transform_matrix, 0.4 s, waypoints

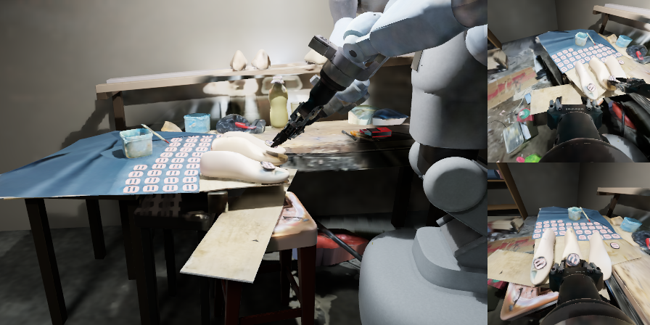R 493 -72 79, 76 5 -65, 9 -100 3, 44. L 427 193 182, 55 -15 -82, -26 -97 0, 62. Camera 336 1107 463, 20 -91 -36, -98 -21 0
right matrix: 0.645 0.093 0.758 0.493 0.082 -0.995 0.052 -0.072 0.759 0.028 -0.650 0.079; gripper: 0.044
left matrix: 0.790 -0.262 0.554 0.427 -0.213 -0.965 -0.153 0.193 0.574 0.003 -0.819 0.182; gripper: 0.062

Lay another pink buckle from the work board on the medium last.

right matrix: 0.638 0.104 0.763 0.499 0.075 -0.994 0.073 -0.072 0.766 0.011 -0.642 0.059; gripper: 0.033
left matrix: 0.791 -0.261 0.554 0.427 -0.211 -0.965 -0.154 0.193 0.575 0.005 -0.818 0.183; gripper: 0.063
